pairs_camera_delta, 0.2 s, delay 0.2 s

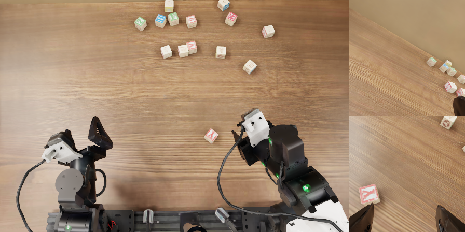R 185 35 779, -33 -46 82, 85 -53 4, 54. L -240 31 752, -17 -88 45, 86 -35 -37, 91. Camera 893, -1 -31 -95

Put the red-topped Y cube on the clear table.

R: position x=-23 y=-4 z=+12 rotation rx=-13.1 ry=+8.2 rz=-7.7 grip=-1
